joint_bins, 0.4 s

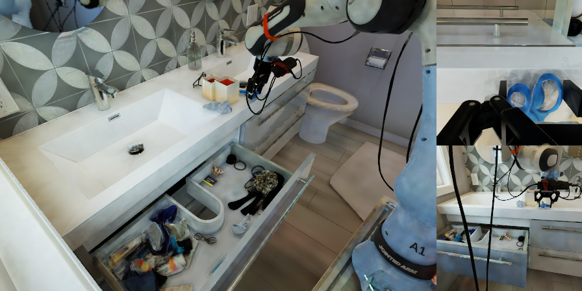R joints -19 30 -2 -98 10 136 -37, 669 -232 18, 17 4 -98, -19 98 1, 60. Camera 61 494 517, 58 -50 -64, -65 -76 0

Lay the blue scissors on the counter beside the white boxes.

128 129 128 128 128 129 128 61
